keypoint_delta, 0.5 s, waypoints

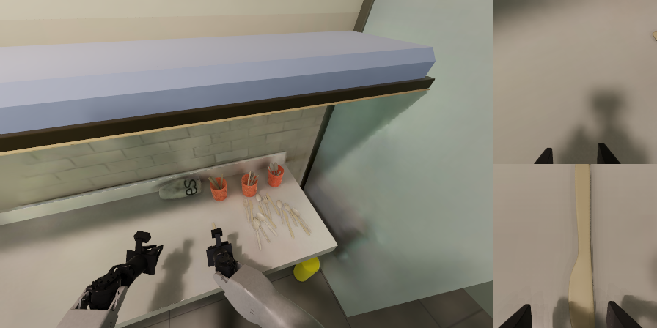R -132 814 303, -31 71 63, 94 13 32, 42. L -337 690 251, 14 64 76, 98 0 -18, 24. Base. Camera 849, 0 70 72, 100 0 0

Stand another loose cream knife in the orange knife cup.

R499522502494498499503499503 L500500500504500499495500501 B500500500
